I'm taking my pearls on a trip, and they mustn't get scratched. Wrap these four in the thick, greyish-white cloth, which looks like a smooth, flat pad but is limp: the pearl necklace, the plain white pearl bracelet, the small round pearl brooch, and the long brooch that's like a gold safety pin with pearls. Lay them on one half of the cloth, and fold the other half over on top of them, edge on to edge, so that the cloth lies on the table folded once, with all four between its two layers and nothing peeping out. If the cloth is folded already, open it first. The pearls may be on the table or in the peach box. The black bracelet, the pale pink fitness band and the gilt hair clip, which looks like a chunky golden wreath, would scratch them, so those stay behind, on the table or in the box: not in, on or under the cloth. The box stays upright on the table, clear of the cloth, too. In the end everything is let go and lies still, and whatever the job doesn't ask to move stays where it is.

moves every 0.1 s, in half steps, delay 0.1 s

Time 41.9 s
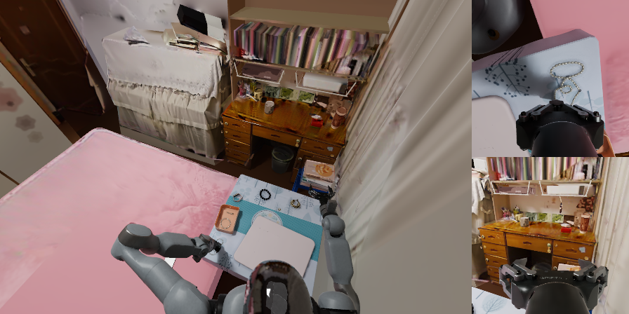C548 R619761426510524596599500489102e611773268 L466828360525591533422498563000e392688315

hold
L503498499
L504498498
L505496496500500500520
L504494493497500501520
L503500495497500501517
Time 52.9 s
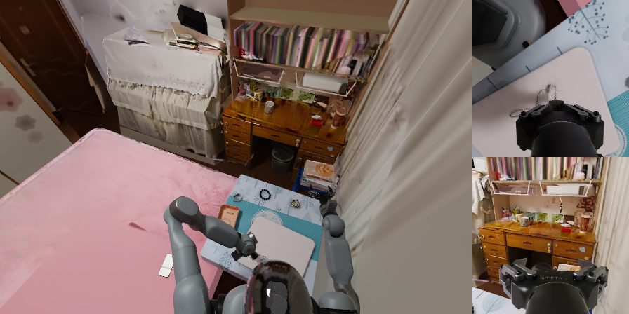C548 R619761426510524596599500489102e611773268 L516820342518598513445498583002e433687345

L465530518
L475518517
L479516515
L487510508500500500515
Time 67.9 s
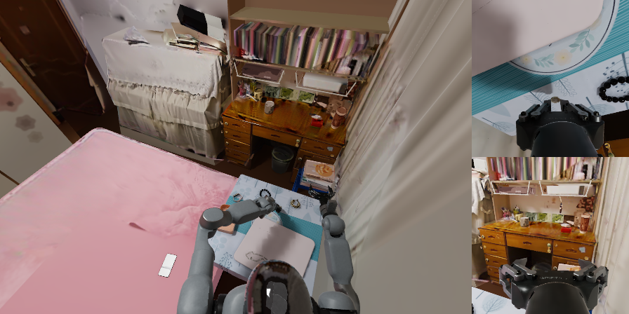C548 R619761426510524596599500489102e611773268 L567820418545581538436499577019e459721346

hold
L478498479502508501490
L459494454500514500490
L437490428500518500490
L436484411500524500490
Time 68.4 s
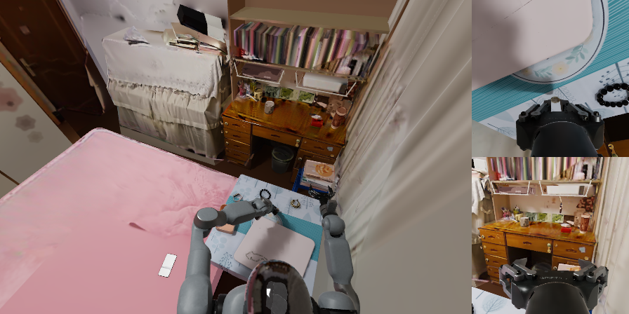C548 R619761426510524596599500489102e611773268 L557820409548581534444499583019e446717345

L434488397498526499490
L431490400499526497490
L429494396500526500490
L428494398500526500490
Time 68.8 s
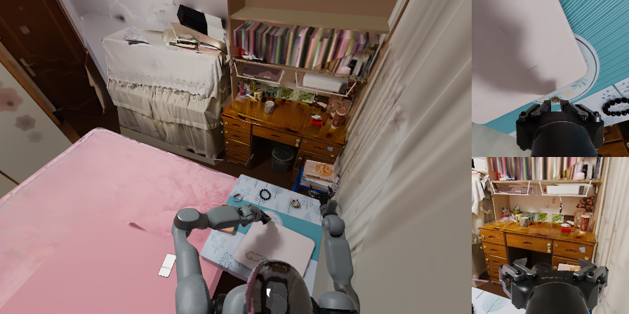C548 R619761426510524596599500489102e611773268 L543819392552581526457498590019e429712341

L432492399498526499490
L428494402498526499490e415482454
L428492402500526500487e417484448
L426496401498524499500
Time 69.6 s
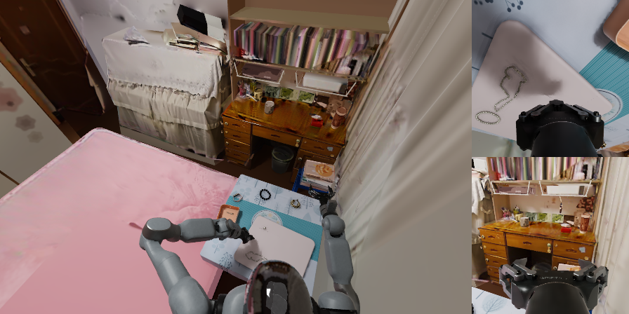C548 R619761426510524596599500489102e611773268 L523818365559580511483498599000e405705328

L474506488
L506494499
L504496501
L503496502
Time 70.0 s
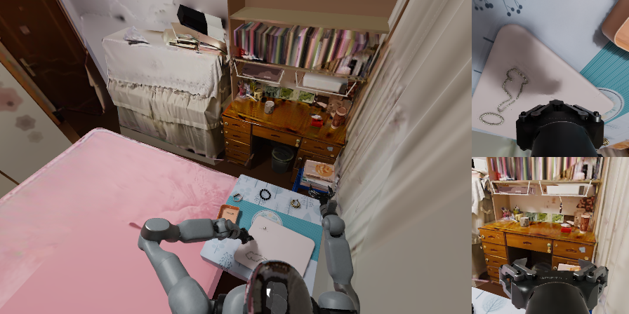C548 R619761426510524596599500489102e611773268 L519819363558581510483499599000e404705328

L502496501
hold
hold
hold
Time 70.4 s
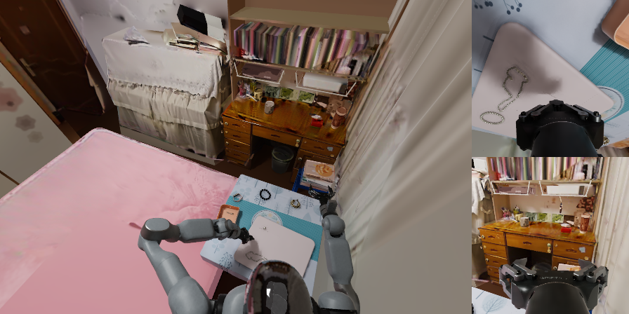C548 R619761426510524596599500489102e611773268 L519818363558581510484499599000e407703330

hold
L512486525500508507537
L528474549500518514537
L546454583504526519529
L545452596504528524511
L541456591503522521500
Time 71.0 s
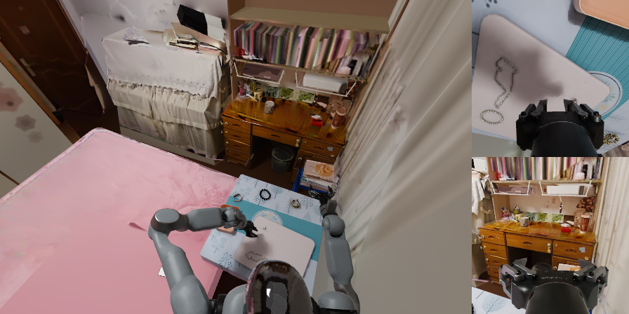C548 R619761426510524596599500489102e611773268 L528811373548588500503499600036e419697338

L528466578503516517500
L508486543501508510500
L499496523
L494504506
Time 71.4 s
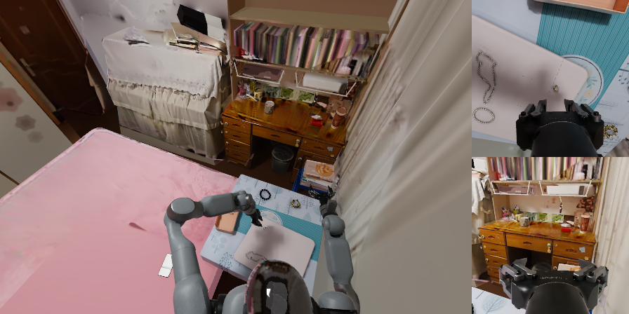C548 R619761426510524596599500489102e611773268 L531807383541591497510498599037e431692345

hold
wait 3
L502504501492472505500
L504506501485444512500
L510506495482438512500
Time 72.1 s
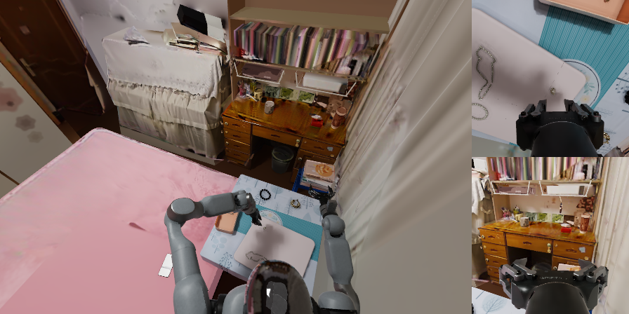C548 R619761426510524596599500489102e611773268 L531808384537593501489504599037e432693345

L513504494482438512500e523506508
L509504497484438513500e548464517
L505502503485438516500
L498504506485436516500
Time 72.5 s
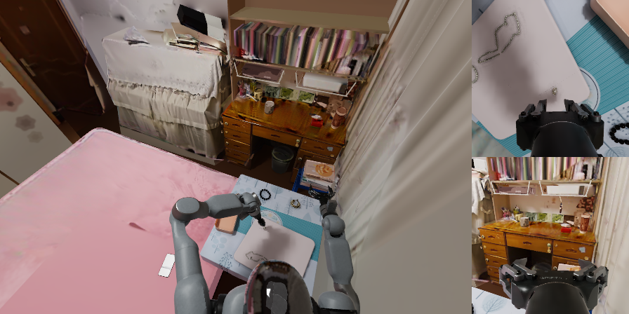C548 R619761426510524596599500489102e611773268 L533809383527596503444513581037e438693347

L501504506485436516500e552482512
L506502506484436513500e557480511
L504502512485438516500
L497504515485436516500
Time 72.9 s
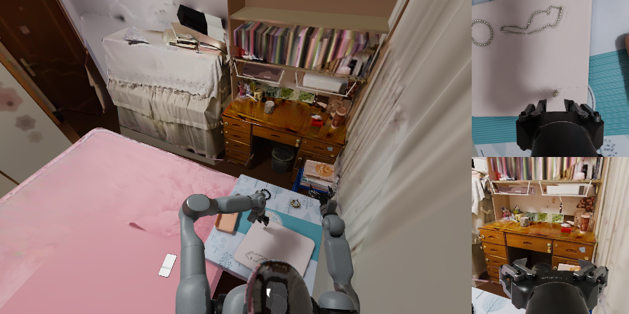C548 R619761426510524596599500489102e611773268 L534810383515599499411514544037e449690349

L503502514486436515500
L502504511485434516500e533540505
L505506508485434516500e528554504
L509506504482434512500
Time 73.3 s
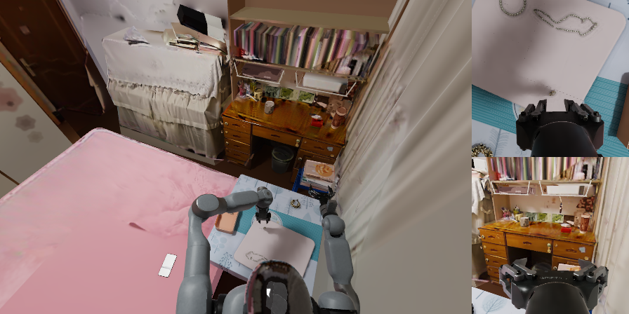C548 R619761426510524596599500489102e611773268 L535811383505600491401504490037e458695350

L509504508482434512500
L503502509491462506500
L500500507499490502500e501516498
Le496510499
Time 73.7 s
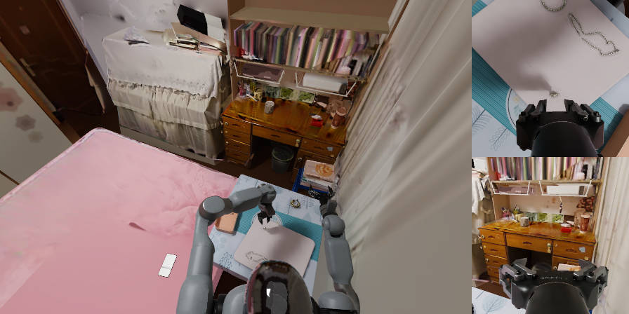C548 R619761426510524596599500489102e611773268 L535811385503599487405499468037e462699350

hold
hold
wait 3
L499524497
L501546496
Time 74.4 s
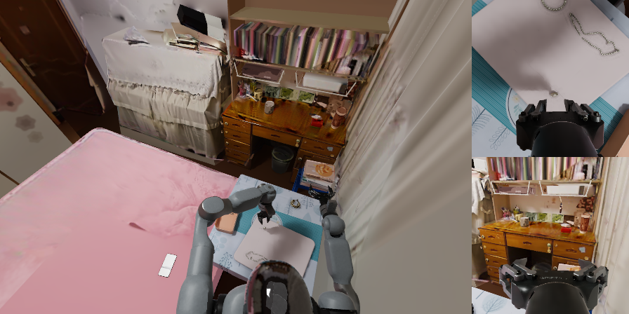C548 R619761426510524596599500489102e611773268 L536812385503599487405499467037e462702350

L501556491
L503550492
L503540495e504540493
L503532495e502538494
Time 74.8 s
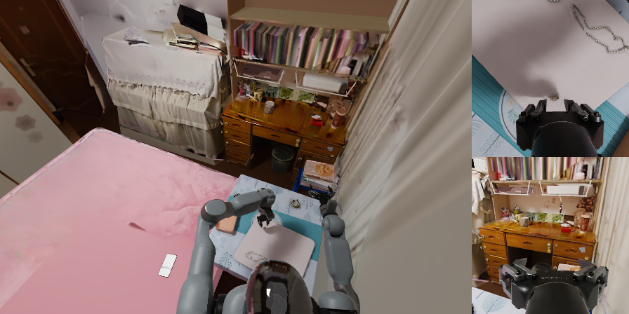C548 R619761426510524596599500489102e611773268 L536823383503599487405498468037e464707350

L504520493
L501514498
L503508499500500500463
L503504499500500500463
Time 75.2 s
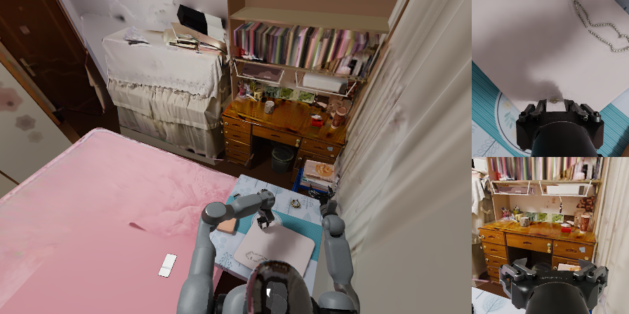C548 R619761426510524596599500489102e611773268 L536826383503599486406498467026e464711349

L503502499500500500475
L500502500500500500481e498510499
L501476498500500500481e490500501
L501450498500500500481
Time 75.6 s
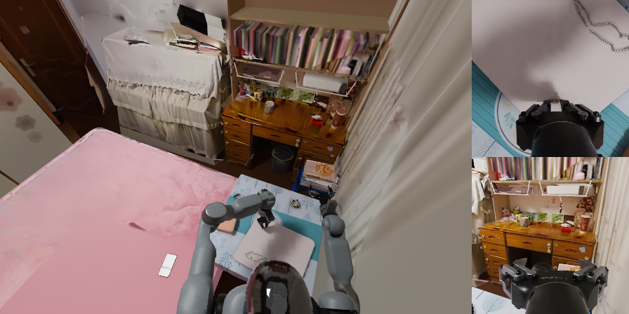C548 R619761426510524596599500489102e611773268 L536825382503599486406498467020e463711349

L503460502
L504484501
hold
hold
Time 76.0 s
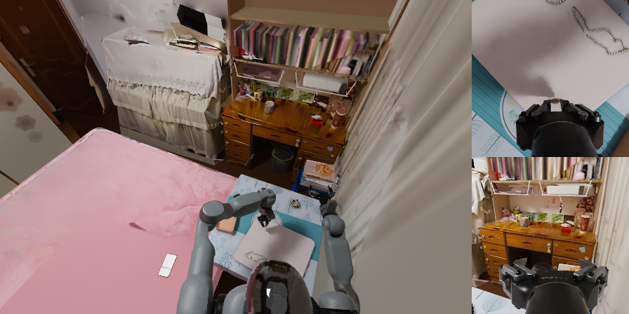C548 R619761426510524596599500489102e611773268 L536820383503599488405500470020e457708349

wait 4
L487500484509522494490
L473500468519544489490
L465498451522556488490
L472496441520558487490e407490485
L472496441520558487490e406498479
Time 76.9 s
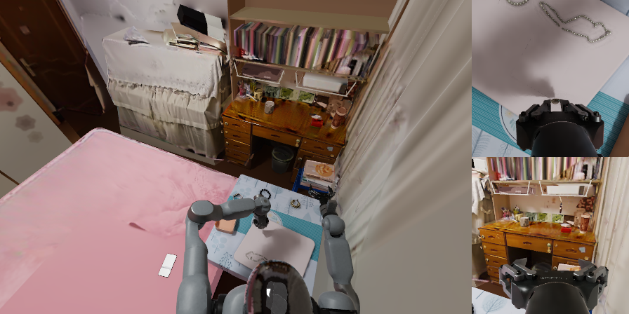C548 R619761426510524596599500489102e611773268 L529819378509600502400509503020e445705348

L472498441521556485490
L474498438521556485490
L469498441520556487490
L469498441520556487490
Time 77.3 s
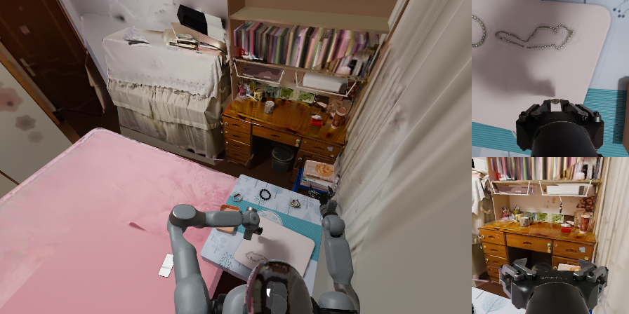C548 R619761426510524596599500489102e611773268 L523819369522597514411514544020e426703342

L468498443520556487490
L467498445520556487490
L467500448522554488490e427492450
L468506453521552490490e437494454
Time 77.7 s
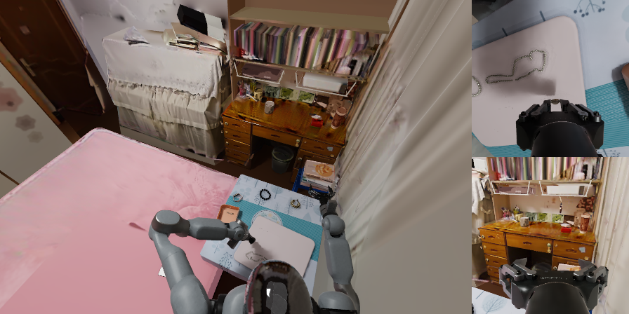C548 R619761426510524596599500489102e611773268 L516818361537591519438509578020e412701334

L474510452519552489490
L475520462519550489490
L476528470519548489490
L483528486510526495490
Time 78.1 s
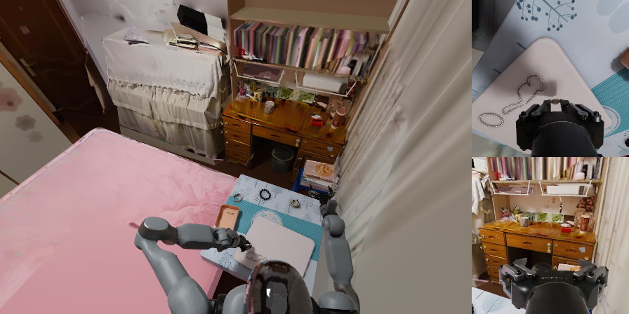C548 R619761426510524596599500489102e611773268 L513821352552584515473500596020e403700327

L487524501
L499514502
L497512501
L497508501500500500514
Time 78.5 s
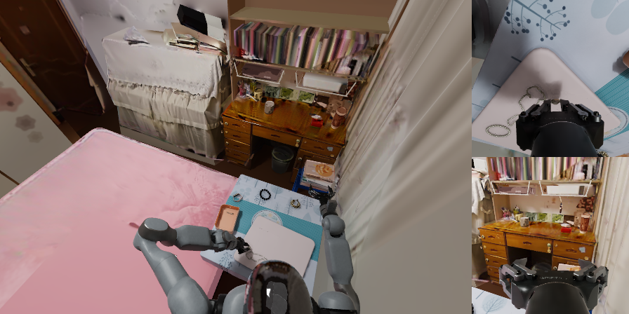C548 R619761426510524596599500489102e611773268 L512824352553584515474499597020e403701327

L497506501500500500511
L497506501499500502509
L497504501
hold
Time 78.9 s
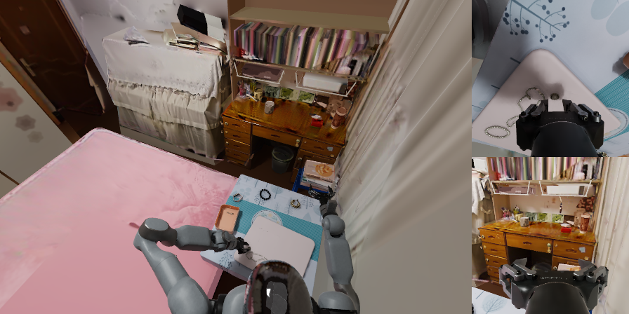C548 R619761426510524596599500489102e611773268 L511825352552584515474499597030e403700327

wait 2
L495472508
L489444517
L469436554502504501500
L452446581499508504500
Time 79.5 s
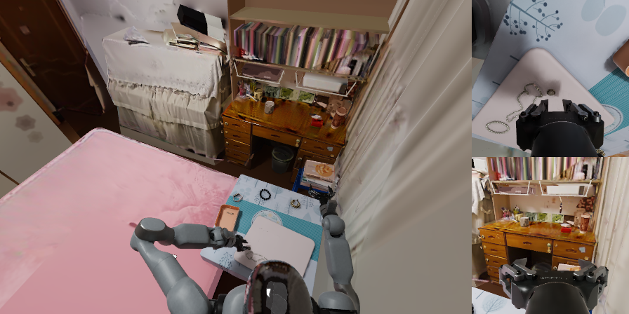C548 R619761426510524596599500489102e611773268 L509817355552584512477500597030e401695325

L432462608502506508500
L428472613503504509500
L427486612502504508500e506490506
L430490614502506508500e513500513
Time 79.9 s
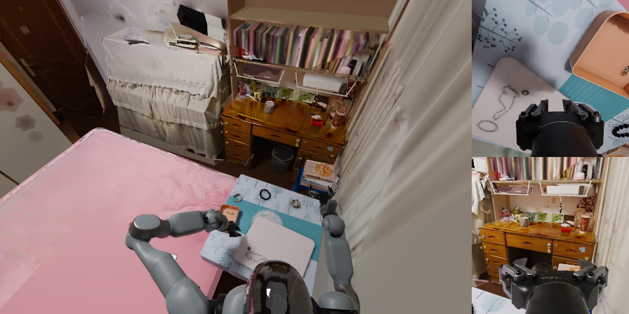C548 R619761426510524596599500489102e611773268 L496811375548587509482500598030e401689325

L426496617502504508500
L428498613502504508500
L426502614501504510500
L425504611501504510500
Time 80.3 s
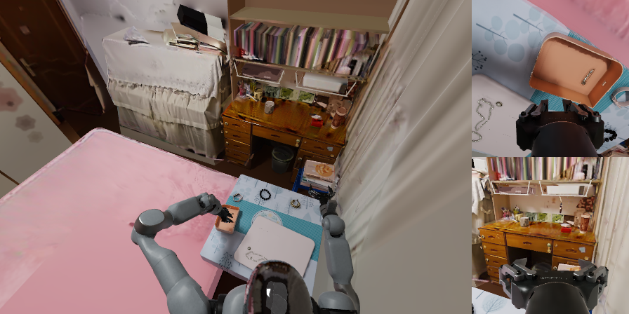C548 R619761426510524596599500489102e611773268 L483811396544590506488500599030e406689330

L434502593502502508500
L444502575501500506500
L468504541
L486502517
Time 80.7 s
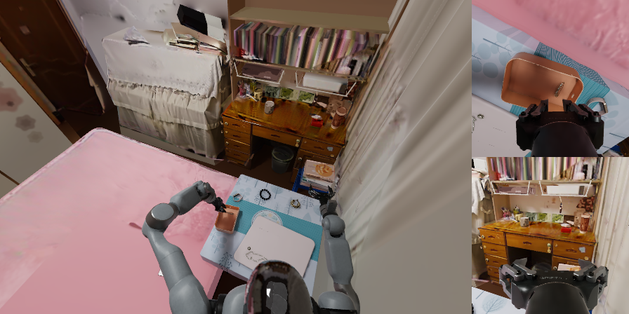C548 R619761426510524596599500489102e611773268 L473811410541591505489499599030e413691335

hold
hold
hold
L518534502
L531566504
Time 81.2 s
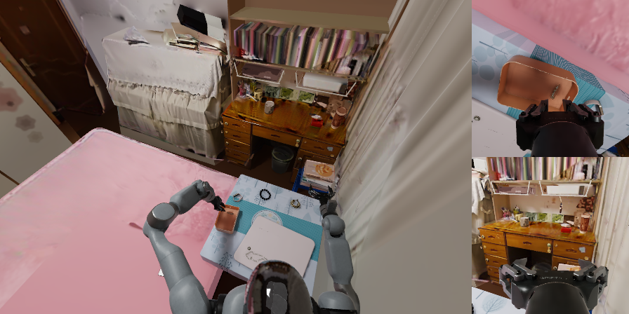C548 R619761426510524596599500489102e611773268 L473813411541591506489498599030e415693336

L538580501
L531572508
L519546508
L508524505
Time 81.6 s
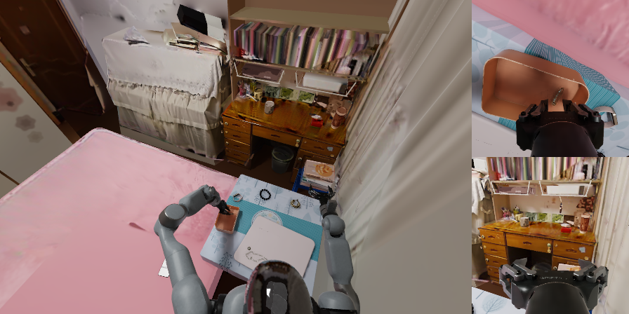C548 R619761426510524596599500489102e611773268 L480828410541591505489499599030e421701340

L501508510
L504506505
L502506501
L502506501
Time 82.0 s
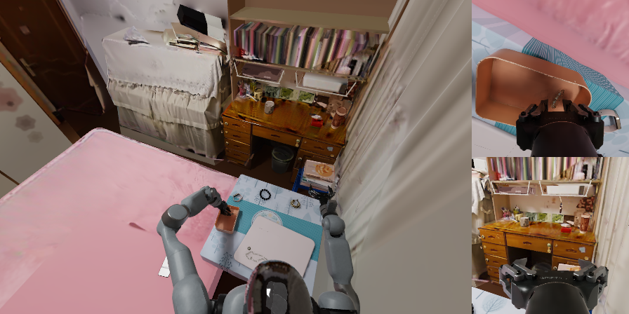C548 R619761426510524596599500489102e611773268 L481829411541591505489499599030e423703341

L502506501500500500470
L500508500500500500470
L499508497500500500481
L499506497500500500490
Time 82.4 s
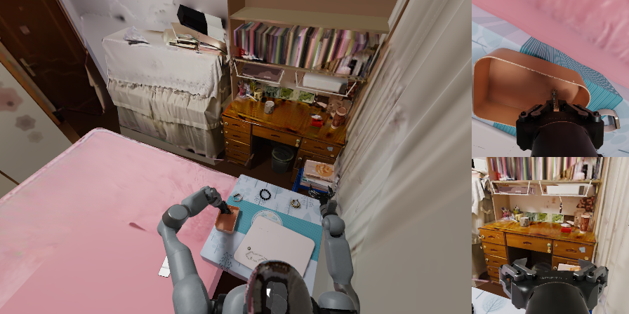C548 R619761426510524596599500489102e611773268 L481829412541591506489499599011e423703341

L499494497500500500490
L499480497500500500490
L499454497
L499434502
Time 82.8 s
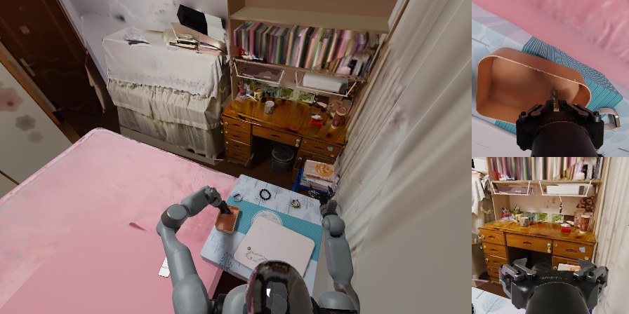C548 R619761426510524596599500489102e611773268 L481825411541591506489499599011e421700340

L502430501
L503434499
L502462497
L501488498
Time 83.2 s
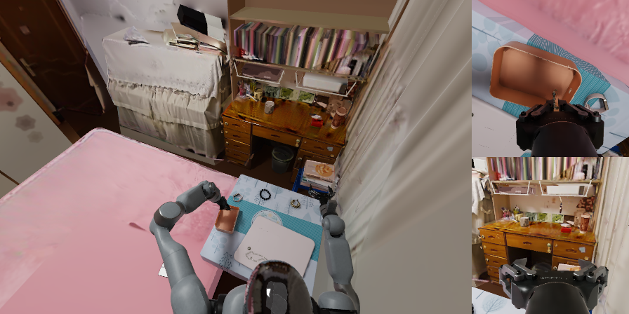C548 R619761426510524596599500489102e611773268 L481813412541591506489498599011e418693338

L499502497
hold
hold
L511488476499504502490
L524474456499506502490
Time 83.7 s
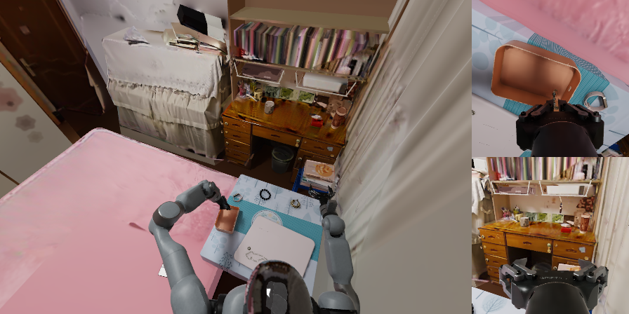C548 R619761426510524596599500489102e611773268 L481813410540591505490499599011e417692337

L551476426501512498490
L563490400501516498490
L570500381498520499490
L571498384498520499490
